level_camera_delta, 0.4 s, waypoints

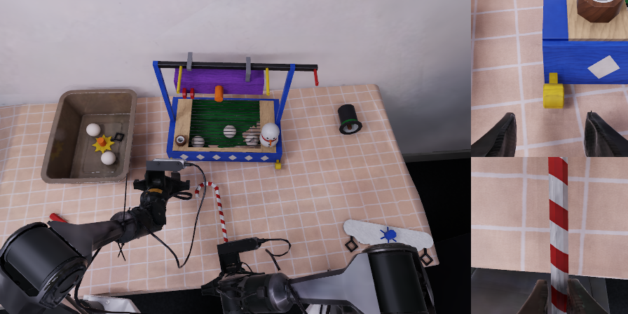R 9 799 53, -3 99 17, 98 -1 19, 9. L -179 801 335, 1 64 77, 100 0 -1, 42. Camera 856, 2 90 43, 100 -2 0

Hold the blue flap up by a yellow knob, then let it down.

R500499500500500500491 L501514516500500500501
